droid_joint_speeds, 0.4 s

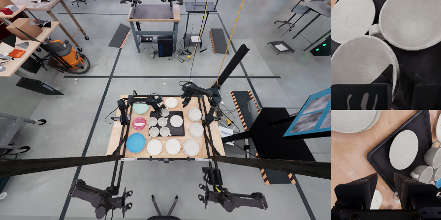R joints -49 107 79 -76 -30 -22, 160 -204 129, -49 27 -83, -71 43 56, 30. L joints 25 110 71 -34 30 85, 85 56 75, -36 -44 -82, -46 85 -25, 7. Camera -301 4 1055, 41 0 -91, 0 -100 0

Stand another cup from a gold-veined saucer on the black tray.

[0.00, 0.00, 0.00, 0.00, 0.00, 0.00, 0.62, 0.00, 0.04, -0.06, 0.10, 0.00, 0.00, 1.00]
